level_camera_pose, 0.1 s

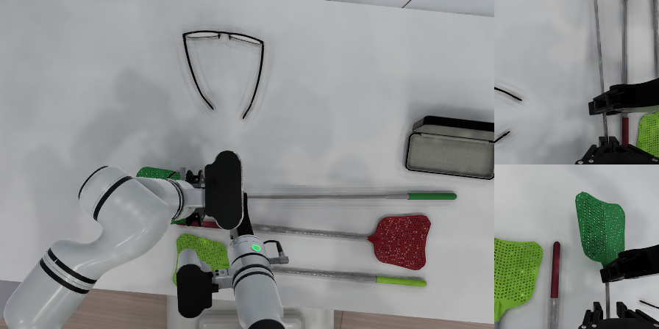R -43 796 -99, -18 87 45, 7 -45 89, 28. L -93 785 -98, 15 98 -11, 0 -11 -99, 8. Camera 860, -2 100 -5, 100 2 0
R489699225482587545507455589028 L477696225515598489500489401008

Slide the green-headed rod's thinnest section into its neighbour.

R494700225483588545507456589028 L476696226514598489501489401000
